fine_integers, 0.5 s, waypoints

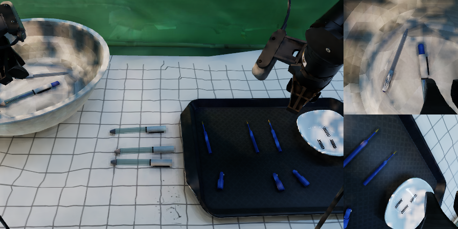R 420 -219 152, 47 -26 -85, 69 -50 53, 25. L 518 369 107, 45 -26 -86, -82 -49 -28, 22. Camera 9 48 518, 67 -3 -74, -1 -100 3
41951,-21949,15220,23424,12248,4218,2541,51785,36920,10686,-25748,15758,-8423,2173

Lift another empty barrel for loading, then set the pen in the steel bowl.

41037,-26837,10951,27332,8420,2953,2566,41725,22287,17260,-24742,18871,-9067,5574
